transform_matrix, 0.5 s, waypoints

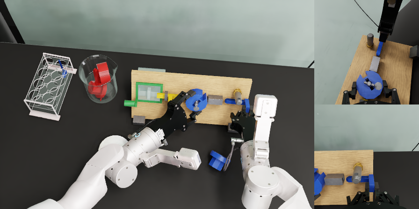R 642 -200 104, 90 3 -43, 3 -100 -1, 10. L 646 -61 99, 77 -63 -8, -38 -35 -86, 54. Camera 192 -28 1007, 44 6 -90, 13 -99 0
right matrix: 0.426 0.034 0.904 0.642 0.008 -0.999 0.033 -0.200 0.905 -0.007 -0.426 0.104; gripper: 0.010
left matrix: -0.514 -0.383 0.768 0.646 -0.689 -0.349 -0.635 -0.061 0.511 -0.855 -0.084 0.099; gripper: 0.054

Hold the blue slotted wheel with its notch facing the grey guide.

right matrix: 0.426 0.035 0.904 0.642 0.009 -0.999 0.034 -0.199 0.905 -0.007 -0.426 0.104; gripper: 0.000
left matrix: -0.680 -0.415 0.605 0.648 -0.718 0.207 -0.665 -0.061 0.151 -0.886 -0.438 0.105; gripper: 0.050
